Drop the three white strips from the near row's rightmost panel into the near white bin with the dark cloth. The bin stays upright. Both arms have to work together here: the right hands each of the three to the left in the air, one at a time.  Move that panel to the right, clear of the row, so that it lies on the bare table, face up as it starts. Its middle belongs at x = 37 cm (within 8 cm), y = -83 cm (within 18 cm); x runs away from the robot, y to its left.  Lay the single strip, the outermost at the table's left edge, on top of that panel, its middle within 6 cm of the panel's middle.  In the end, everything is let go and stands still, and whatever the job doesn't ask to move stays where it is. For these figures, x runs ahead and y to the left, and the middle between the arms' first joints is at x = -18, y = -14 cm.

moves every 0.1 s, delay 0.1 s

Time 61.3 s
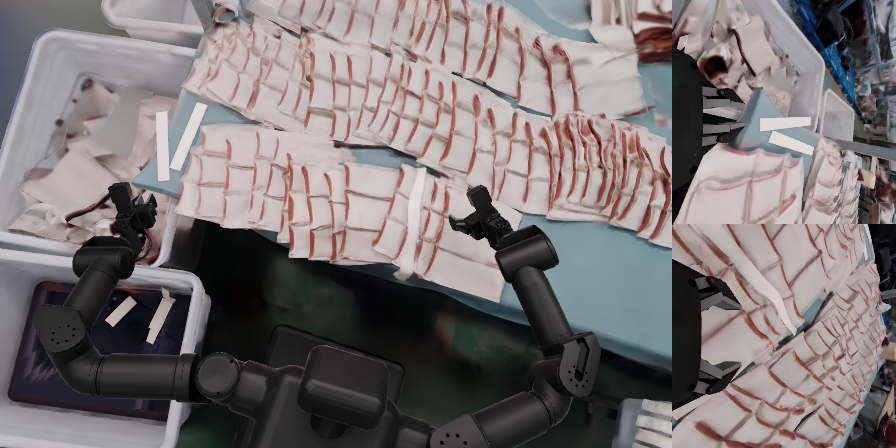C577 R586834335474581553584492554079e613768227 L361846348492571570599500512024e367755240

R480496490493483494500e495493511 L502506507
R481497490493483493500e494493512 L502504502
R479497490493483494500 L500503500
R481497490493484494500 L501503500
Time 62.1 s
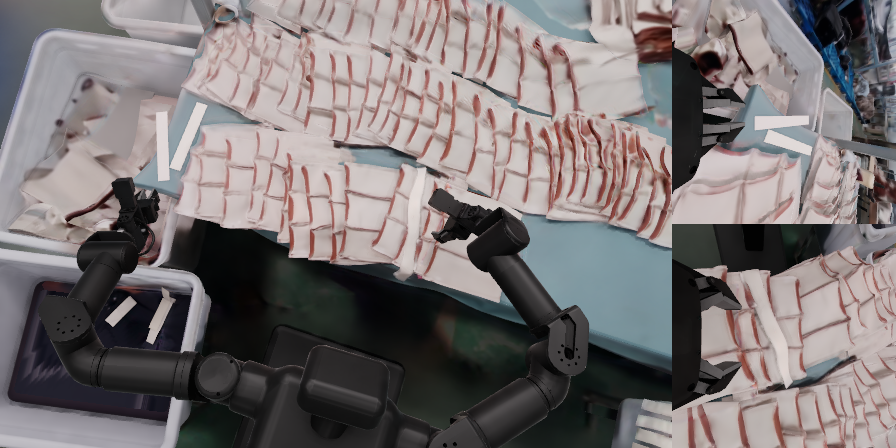C577 R571833326471593523550495586079e609761236 L361847351491571570599500512024e367756243

R492498496497492497500
R493498496497493497500
R495498497498494497500
R496498498498495498500
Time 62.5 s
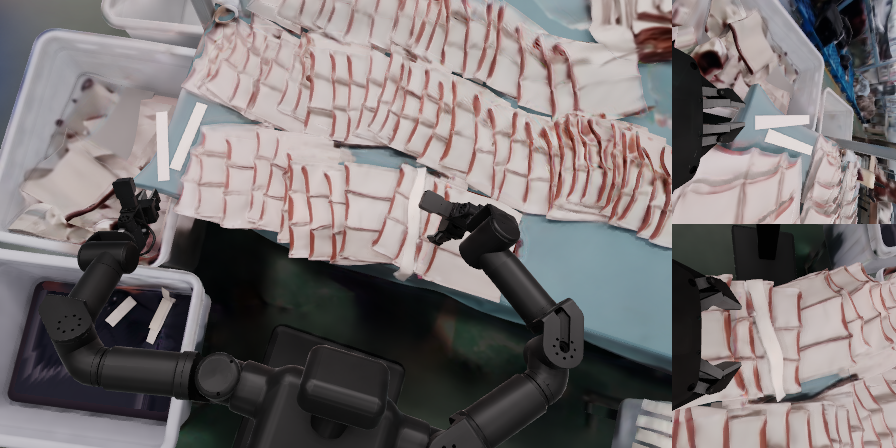C577 R566833324472595514539497592079e607758240 L362847351492571570599500512024e367756244

R498499499499497499500
R498499499499497498500
R497499498498496498500
R496498498498496498500
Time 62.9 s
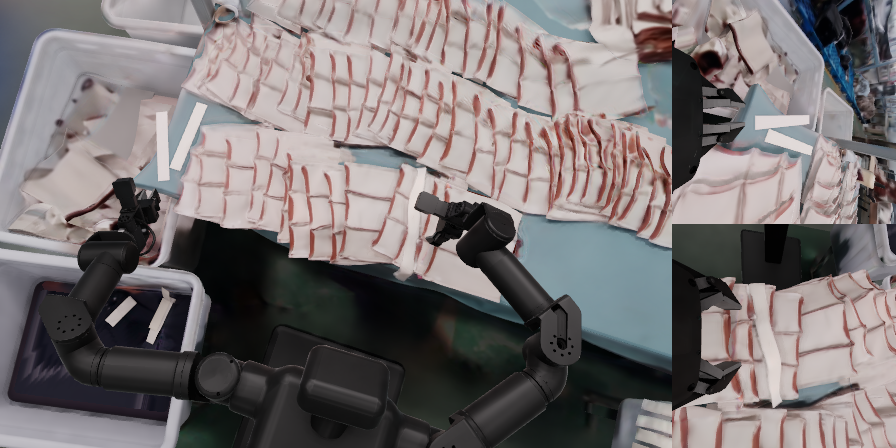C577 R565833323474596511535499594079e606757241 L362848351491571570599500512024e367756244

R499498499
R500499500
hold
hold
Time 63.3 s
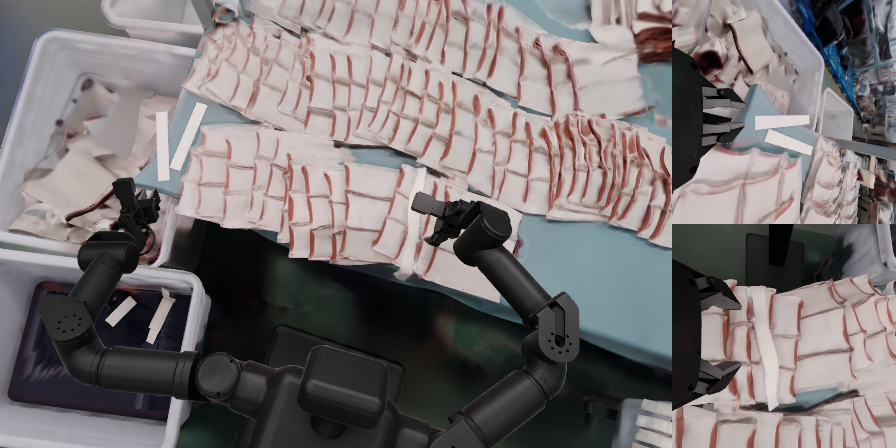C577 R564832322475596509531500595079e605757242 L362848351491571570599500512024e367756244

hold
R501505500500499500500
R501509500
R501520499500498500500
R501529499
R502531498499498500500
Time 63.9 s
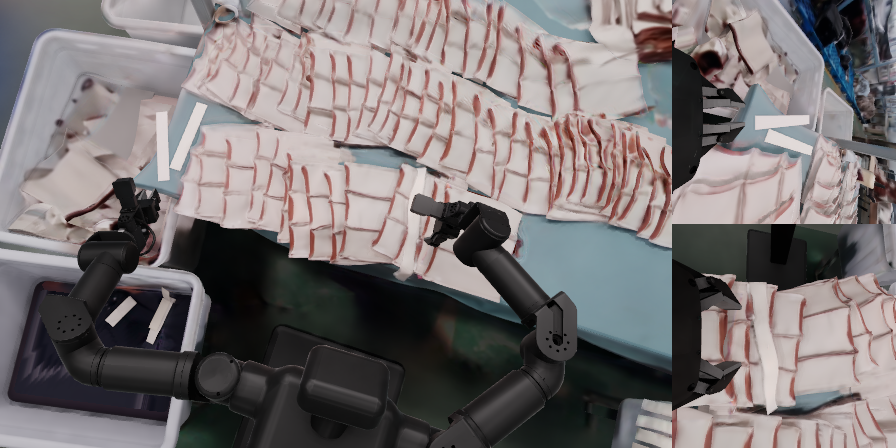C577 R564837323475596509529499596079e604759242 L362848351491571570599500512024e367756244

R504528498
R511520497
R517514496499501500500
R526509496500504499500
